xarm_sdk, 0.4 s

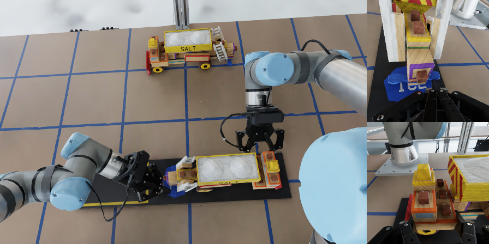R 368 -227 79, -85 0 -53, 0 100 0, 65. L 295 69 36, -32 -71 -63, -95 21 25, 0. Camera 197 -27 807, 40 4 -92, -3 -100 -6
right.set_servo_cartesian([368.1, -227.1, 79.2, -179.8, -58.2, -180.0])
right.set_gripper_position(627)
left.set_servo_cartesian([294.5, 68.6, 36.4, 158.7, -47.4, -86.4])
left.set_gripper_position(0)

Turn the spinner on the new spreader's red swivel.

right.set_servo_cartesian([368.2, -227.0, 79.3, -179.8, -58.2, -180.0])
right.set_gripper_position(233)
left.set_servo_cartesian([292.9, 77.4, 40.7, 158.8, -47.4, -86.4])
left.set_gripper_position(2)
